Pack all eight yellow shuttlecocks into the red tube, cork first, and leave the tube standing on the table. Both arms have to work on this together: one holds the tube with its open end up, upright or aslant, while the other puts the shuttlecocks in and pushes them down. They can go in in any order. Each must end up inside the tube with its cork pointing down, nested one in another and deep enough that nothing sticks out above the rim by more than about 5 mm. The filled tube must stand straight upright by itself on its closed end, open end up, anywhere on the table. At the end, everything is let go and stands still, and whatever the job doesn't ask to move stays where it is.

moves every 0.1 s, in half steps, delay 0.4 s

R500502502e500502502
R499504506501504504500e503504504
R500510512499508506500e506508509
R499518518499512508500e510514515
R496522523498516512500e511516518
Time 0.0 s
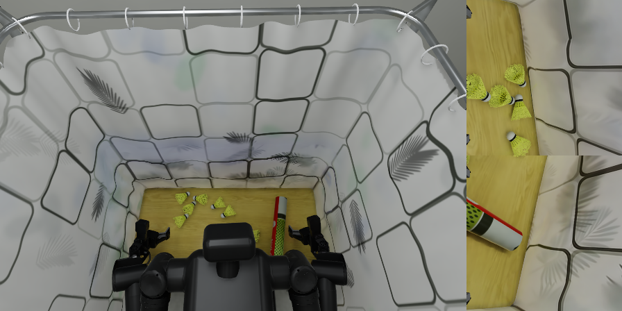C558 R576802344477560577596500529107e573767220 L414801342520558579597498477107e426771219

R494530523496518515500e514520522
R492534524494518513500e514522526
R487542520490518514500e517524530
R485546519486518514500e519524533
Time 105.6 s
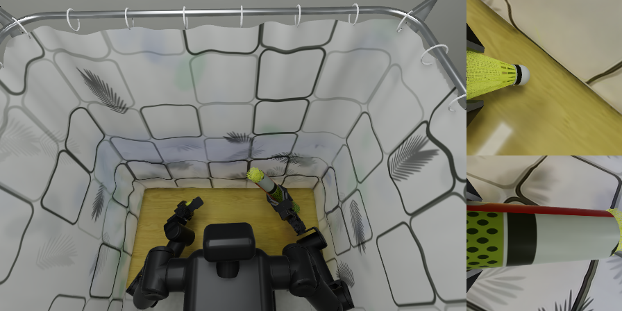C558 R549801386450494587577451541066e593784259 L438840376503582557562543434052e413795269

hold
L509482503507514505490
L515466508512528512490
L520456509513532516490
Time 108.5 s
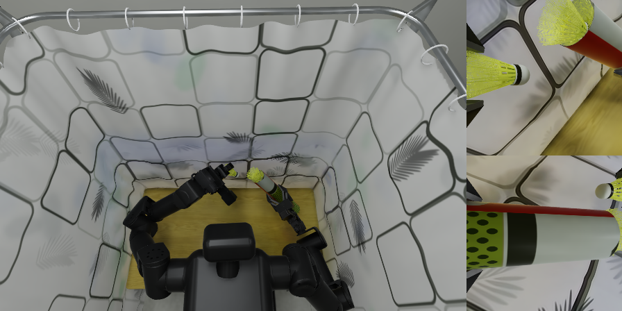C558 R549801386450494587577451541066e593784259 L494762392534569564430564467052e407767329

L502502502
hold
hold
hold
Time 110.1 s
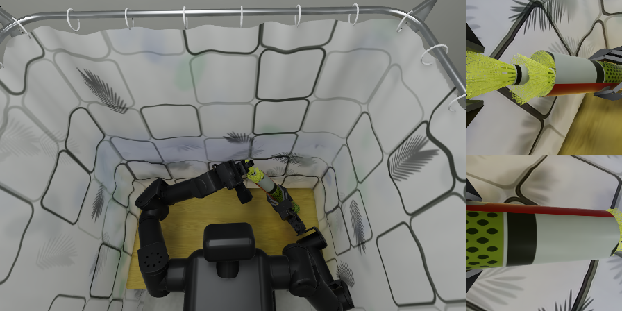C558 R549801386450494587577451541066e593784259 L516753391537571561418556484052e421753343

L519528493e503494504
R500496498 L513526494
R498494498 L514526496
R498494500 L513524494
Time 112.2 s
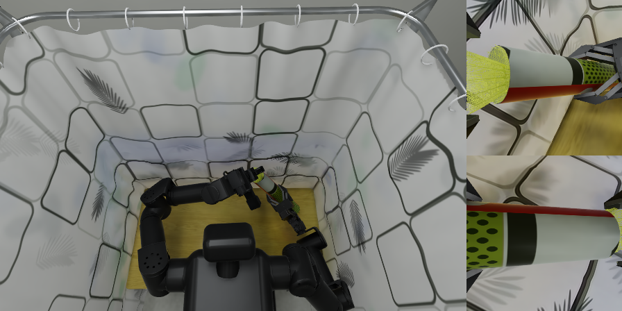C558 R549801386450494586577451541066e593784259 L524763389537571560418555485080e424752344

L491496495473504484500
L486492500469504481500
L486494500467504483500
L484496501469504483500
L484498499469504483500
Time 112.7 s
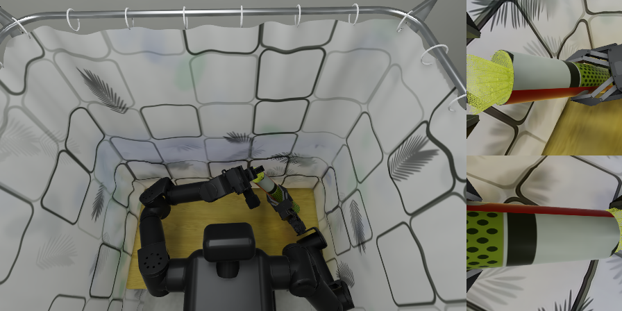C558 R549801386450494586577451541066e593784259 L524762388541574554420557483080e423751344

L483500497467504483500
L483500497467504483500
L483502495467504485477
L483504495466506487477
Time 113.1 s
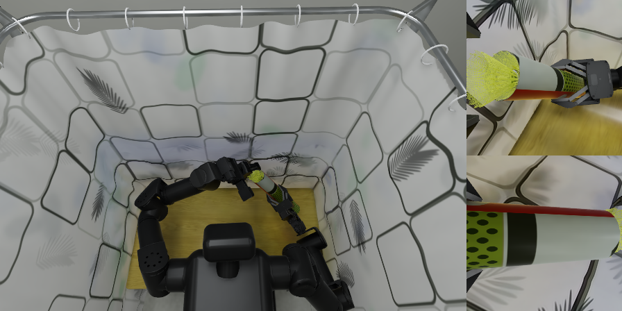C558 R549801386450494586577451541066e593784259 L522761387552578534426561472080e419753343

L485506494466506487483
L487508496466506489500
L505524495479504493500
L522538499493500497500
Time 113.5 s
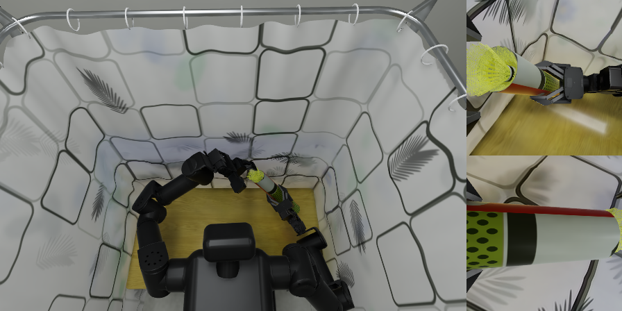C558 R549801386450494586577451541066e593784259 L519761384562578512431561460067e418756341

L531546493
L533546491
L531546491
L531546491
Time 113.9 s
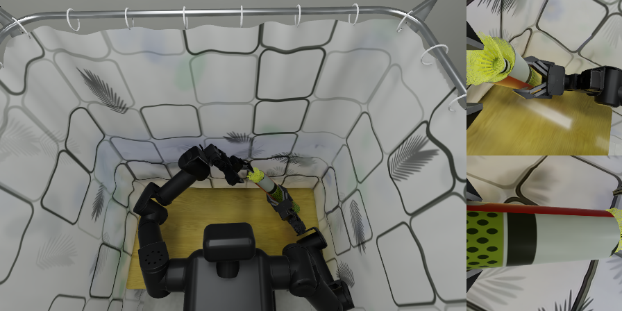C558 R549801386450494586577451541066e593784259 L518764383566575496433557452057e419758340

L531546493
L533546493
R498492500 L526538488488488504500e510508498
R494488499 L523530482479474505500e508510497
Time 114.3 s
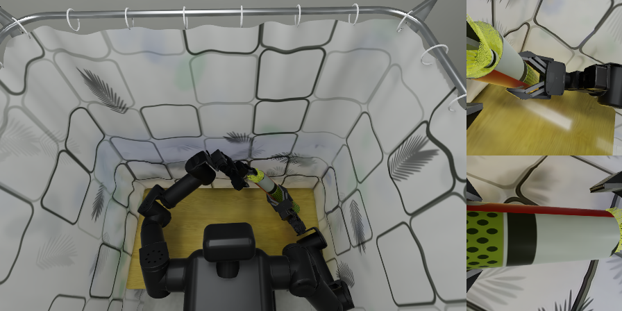C558 R549801386450494586577451541066e593784259 L524773382567574496433557452057e422762339

R494490499 L518514483479470505500
R496492499 L516510485478470503500
R496492499 L514506484478470503500
R494492499 L512502484476472504500
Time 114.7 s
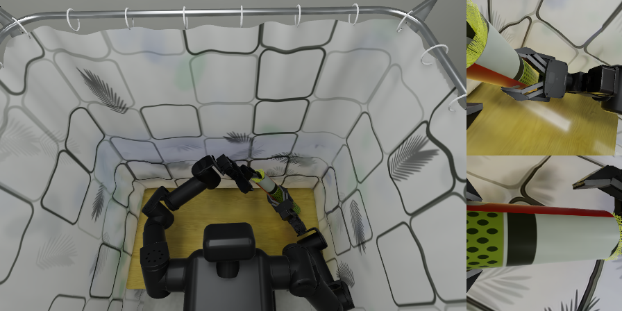C558 R550802386451496587577452541066e594784259 L529780381566575497436554445057e425764338

R496494499 L514500484476472504500
R496494501 L514500484476470504500e524492510
R496492501 L514500486476470504500e526488512
R496492499 L512498486479472505500
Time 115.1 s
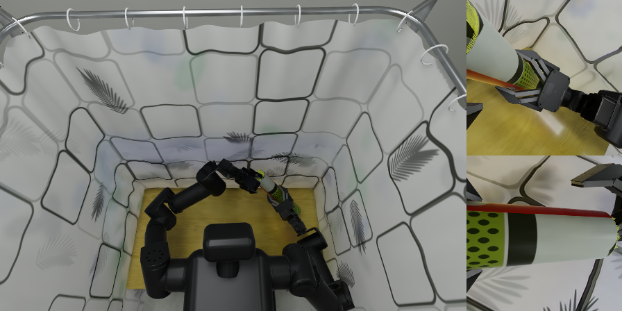C558 R550802386451496587577452541066e594784259 L531780380564577501450542424057e427766338

R496492499 L507502491496498503500
R496494501 L501508494514524498500
R496498499 L495514497520534497500
R496500499 L496516499520532497500
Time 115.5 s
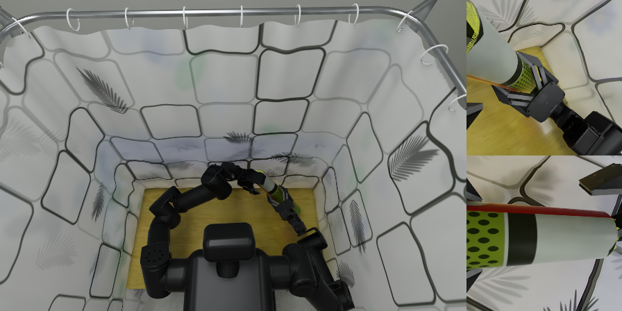C558 R550802386451496587577452541066e594784259 L533779379562578502469527409057e431765339

R496500499 L496516501520532497500e470488501
R496500499 L496516501520532497500e472486502
R496500499 L496514503520532499500
L497514505520532497500
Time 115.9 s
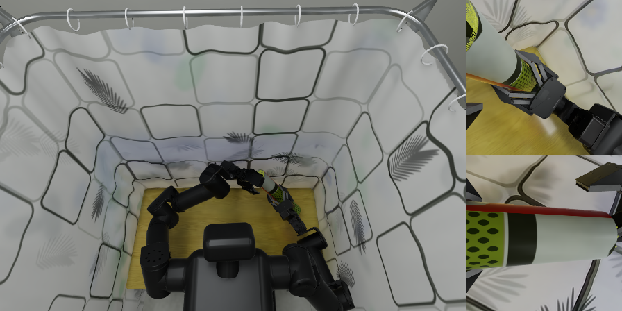C558 R550801386451495587577452541066e594784259 L532779379563577501457536417057e429764339

L497514505520532497500
L497514505520530497500
L500510502512518498500
L502506498494492503500
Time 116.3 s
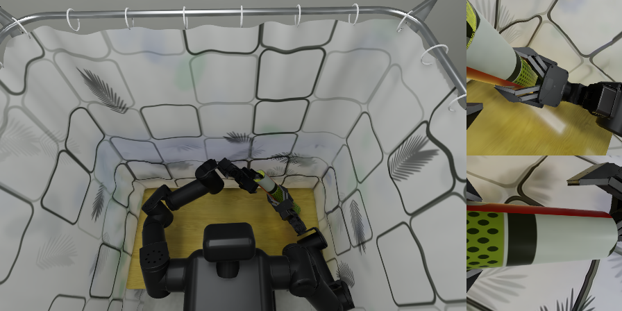C558 R549801386451495587577451541066e594784259 L531780380565576498441549436057e424762339

L505504491483476505500
L506502489486482502500
L506500489486482502500
L508498489482476503500
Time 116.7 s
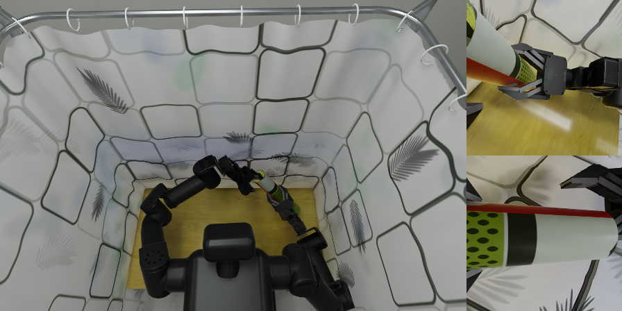C558 R549801386450494587577451541066e594784259 L530781381567574496433557452057e423760340

L506500489486484502500
L505502491494494501500e499494504
L505502493e497492505
L503504495
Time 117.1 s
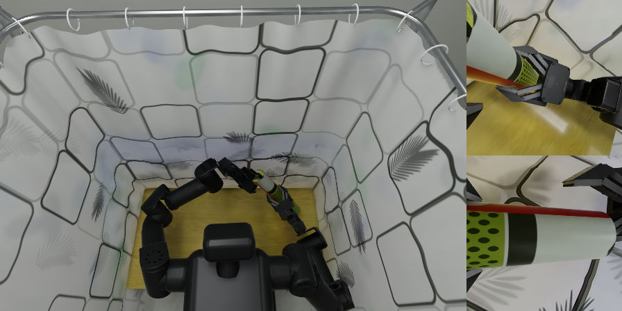C558 R549801385450495587577451541066e594784259 L531781380565576499442548434057e423762339

L503504495
L503504495
L503502495
L503502495
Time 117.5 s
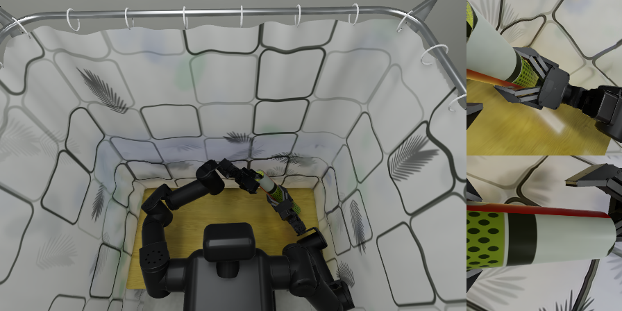C558 R549801385450495587577451541066e594784259 L531781380564577499446545429057e424761340

L503502495
L501502496
L501502496
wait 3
L475464506
L447428512
R504502501 L419406525
R504504501 L408408531
L441444524
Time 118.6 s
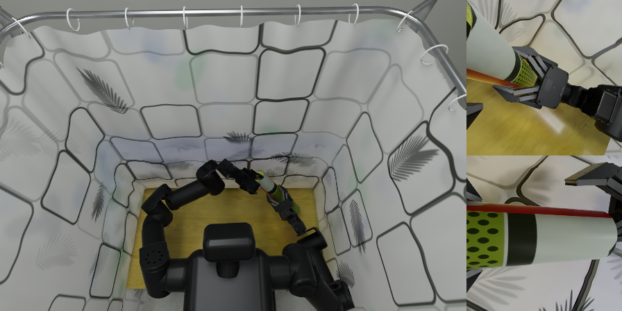C558 R549801385450494586577451541066e594784259 L531781379564577498445544429057e423761340

L478474516
L495492507
L495494507
L495494507
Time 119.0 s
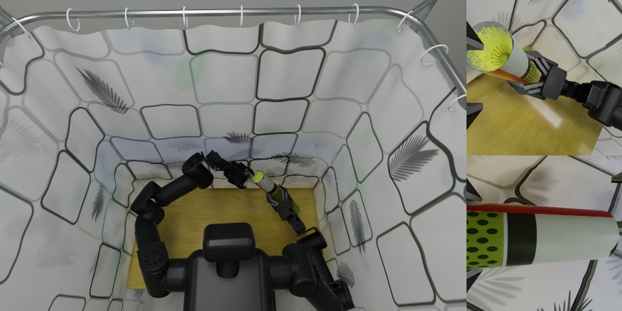C558 R548801385450494586577451541066e594784259 L518767380564577497444544429057e415756340

L495494507
L495494507
L497496505
L498498502
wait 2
R506490501502500514490
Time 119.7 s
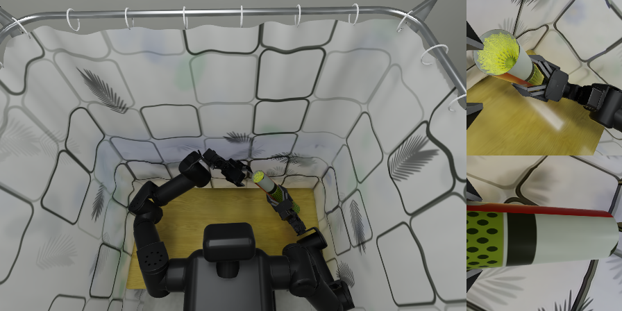C558 R549801385450494586577451541066e594784259 L516765381564576498445545429057e414755340

R512480500504498528490
R510480500505496534490
R506486499505496534490
R502490500507496533490
R500492500508496535490
R500494502508496535490
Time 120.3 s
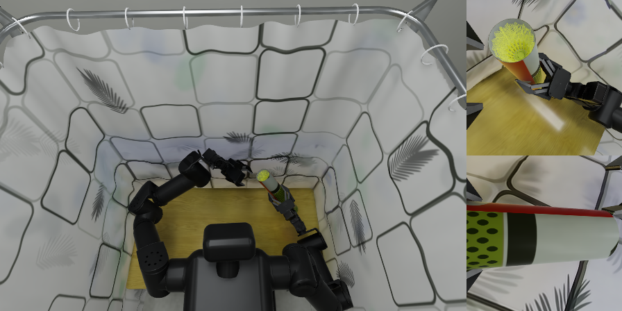C558 R551798385451486586583461541066e592785260 L516765382564577499445545429057e414755340

R498494502507496533490
R498496500507496533490
R496496501507496533490
R494504501503498520490
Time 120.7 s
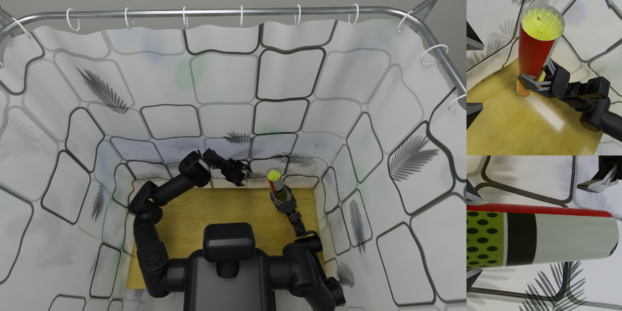C558 R553796385455470584589481541066e587789264 L516765382564577499445545429057e414755340

R492508501501498506490
R494508499
R494506499
R494504499
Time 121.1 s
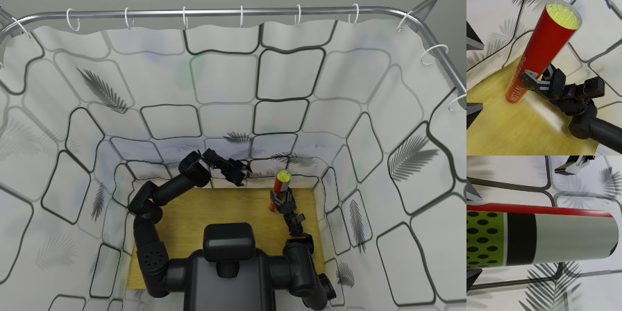C558 R554795385461457582591499542066e581793268 L516765382564577499445545429057e414755340

R494502501
R494502501
R494502499
R494502499
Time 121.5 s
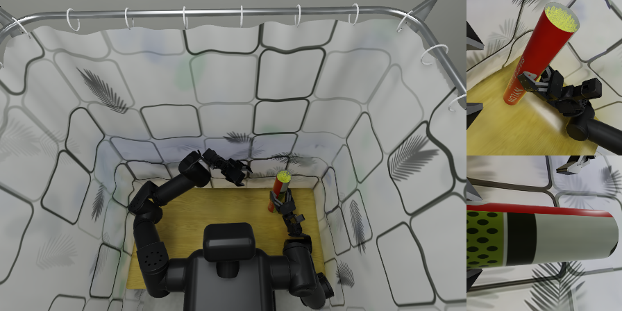C558 R554797385462457582590500543066e580793269 L516765382564577499445545429057e414755340

R494502499
R496502499
hold
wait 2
R498502500500500500525
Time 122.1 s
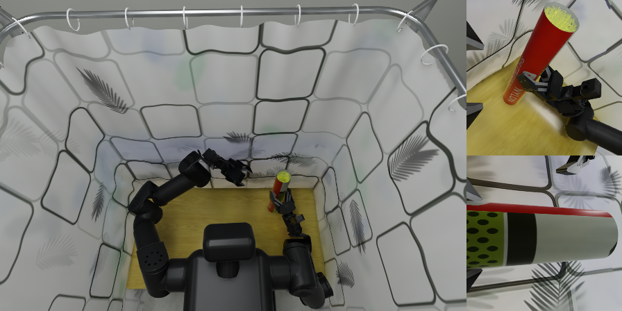C558 R554797385461456581590500543066e579793269 L516765382564577499445545429057e414755340

R498500500500500500525
R500500500500500500523
R502498500502502500508
hold
hold
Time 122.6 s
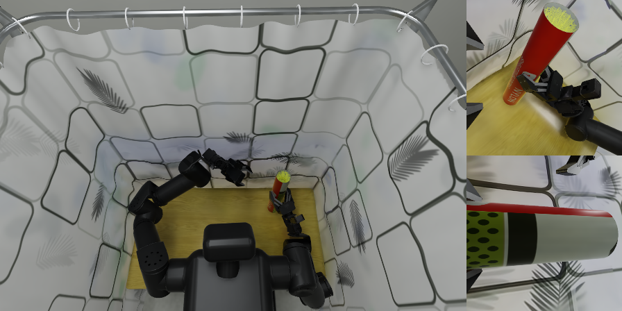C558 R553797385461456581590500543074e579794269 L516765382564577499445545429057e414755340

R504496501
R502496502
R505490493500500500517
R507482483500500500517
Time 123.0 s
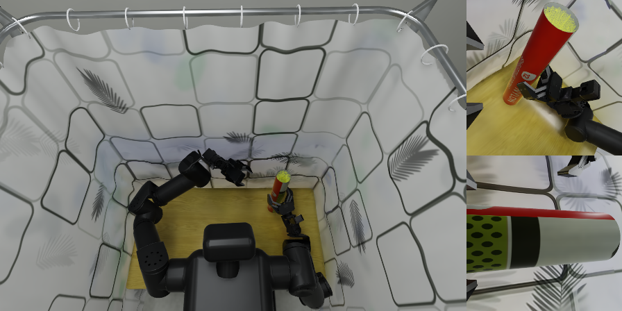C558 R553798385461456581590500543090e578794269 L516765382564577499445545429057e414755340

R510484476500500500513
R510486476
R513484478
R513484478
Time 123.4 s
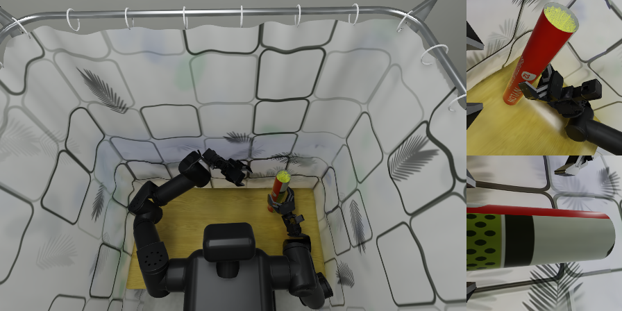C558 R554796385462456581590500543098e579793268 L516765382564577499445545429057e414755340

R511484478
R511486478
R508492485
R503500493
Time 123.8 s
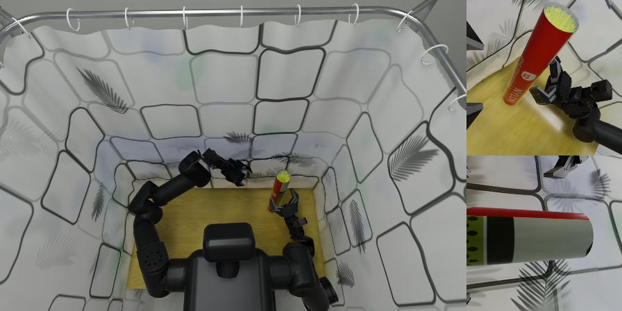C558 R556792380462455581590500543107e583791264 L516765382564577499445545429057e414755340

hold
hold
hold
hold
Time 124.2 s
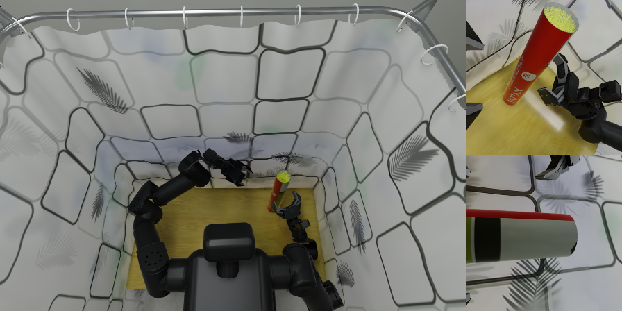C558 R557790377462455581590500543107e585789260 L516765382564577499445545429057e414755340

hold
hold
hold
hold
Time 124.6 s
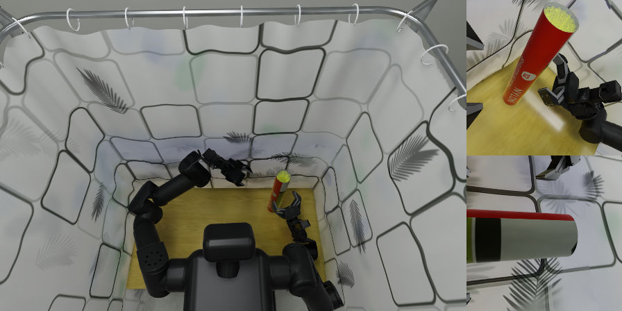C558 R557790377462456581590500543107e585789260 L516765382564577499445545429057e414755340

hold
hold
hold
hold
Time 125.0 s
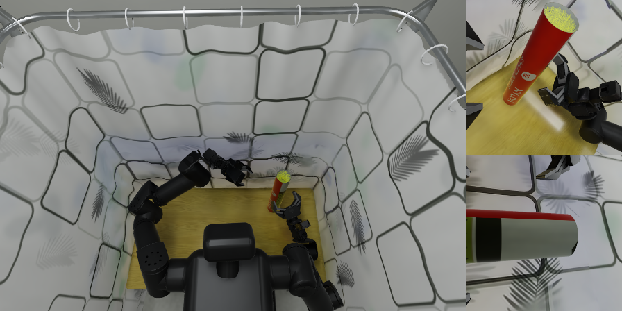C558 R557790377462456581590500543107e585789260 L516765382564577499445545429057e414755340

hold
hold
hold
hold
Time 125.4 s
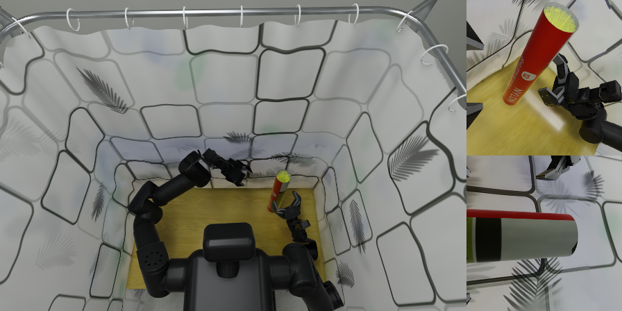C558 R557790377462456581590500543107e585789260 L516765382564577499445545429057e414755340

done
